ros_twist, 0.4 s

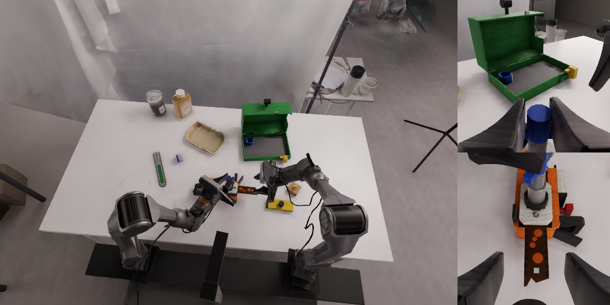R 263 -123 132, 5 68 -73, 100 -7 0, 53. L 270 -11 152, 82 -55 -17, -55 -83 0, 19. Camera -150 -30 1059, 51 2 -86, 6 -100 1

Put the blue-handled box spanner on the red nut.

right_twist: {linear: {x: 0.000, y: 0.000, z: 0.000}, angular: {x: 0.00, y: 0.00, z: 0.00}}
right_gripper: {position: 0.052}
left_twist: {linear: {x: 0.000, y: 0.001, z: -0.019}, angular: {x: 0.00, y: 0.00, z: 0.00}}
left_gripper: {position: 0.000}
